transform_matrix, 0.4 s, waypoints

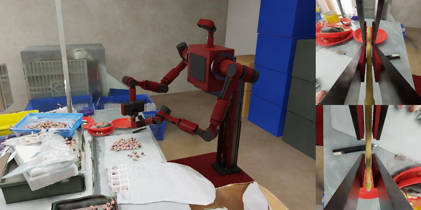R 532 -82 79, 1 -1 -100, 97 26 1, 11. L 519 -34 82, 23 -88 -42, -97 -26 0, 10. Camera 989 1676 868, -32 -88 -34, -94 34 0
right matrix: -0.258 0.966 0.010 0.532 0.966 0.258 -0.006 -0.082 -0.009 0.008 -1.000 0.079; gripper: 0.011
left matrix: 0.110 -0.966 0.235 0.519 -0.409 -0.259 -0.875 -0.034 0.906 0.001 -0.423 0.082; gripper: 0.010

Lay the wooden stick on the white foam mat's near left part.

right matrix: -0.259 0.966 0.010 0.531 0.966 0.260 -0.005 -0.082 -0.007 0.009 -1.000 0.080; gripper: 0.000
left matrix: 0.108 -0.967 0.229 0.519 -0.407 -0.253 -0.878 -0.033 0.907 0.001 -0.421 0.082; gripper: 0.000
